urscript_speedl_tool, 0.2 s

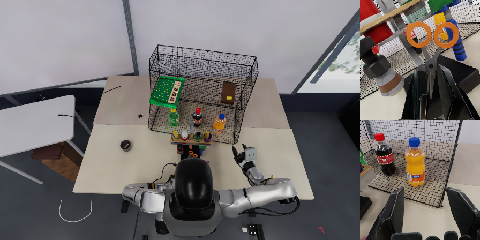R 276 866 419, -21 24 95, 98 2 21, 47. L 39 957 401, 47 -4 88, 80 45 -40, 12. Camera 1027, 0 83 55, 100 1 0

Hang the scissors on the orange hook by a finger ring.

speedl(in_tool([0.000, 0.002, 0.000, 0.01, 0.01, -0.01]), a=5) # right
rq_move(105) # right
speedl(in_tool([-0.002, 0.000, -0.004, -0.02, -0.01, 0.00]), a=5) # left
rq_move(255) # left
